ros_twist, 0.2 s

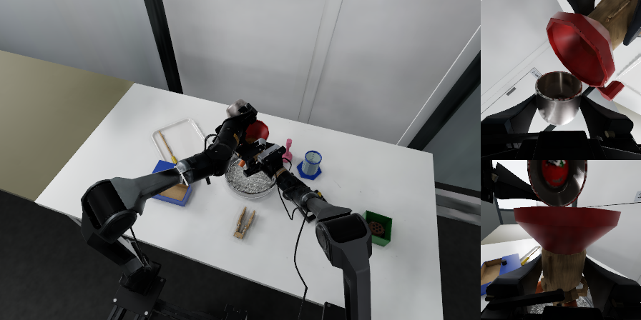R 451 107 183, 56 83 1, 83 -56 0, 64. L 452 149 317, 96 9 -27, -26 64 -73, 73. Camera -109 -50 928, 55 19 -82, 33 -95 -1

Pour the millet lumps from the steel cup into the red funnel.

right_twist: {linear: {x: 0.000, y: 0.000, z: 0.000}, angular: {x: 0.00, y: 0.00, z: 0.00}}
right_gripper: {position: 0.052}
left_twist: {linear: {x: 0.004, y: 0.008, z: 0.004}, angular: {x: -0.20, y: 0.10, z: -0.01}}
left_gripper: {position: 0.063}
